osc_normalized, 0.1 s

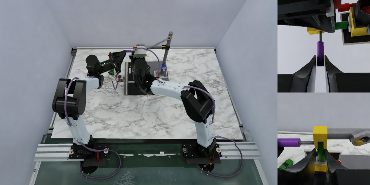R 485 41 234, 100 5 5, 5 -100 1, 14. L 477 111 251, 37 -93 9, 22 0 -98, 13. Camera -108 40 840, 49 -1 -87, -1 -100 0

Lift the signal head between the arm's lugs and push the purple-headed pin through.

[0.000, -0.002, -0.001, 0.000, 0.000, 0.000, 1.00, 0.001, -0.009, 0.000, 0.000, 0.000, 0.000, 1.00]
